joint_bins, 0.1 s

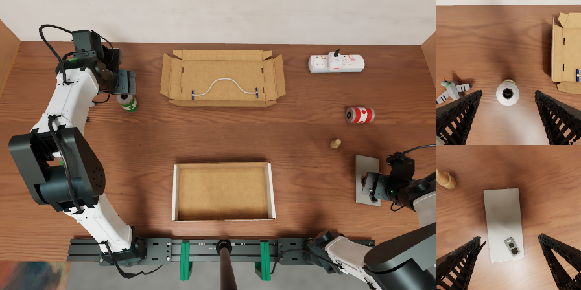R joints -56 84 40 -26 -14 -43, 196 -475 61, 39 -16 -91, -21 -97 8, 94. L joints 9 116 94 -41 3 8, 491 331 125, 44 4 -90, 3 -100 -3, 88. Camera 65 30 790, 32 -1 -95, 0 -100 1

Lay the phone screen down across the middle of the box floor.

128 128 128 129 128 128 253 128 129 127 130 128 127 237
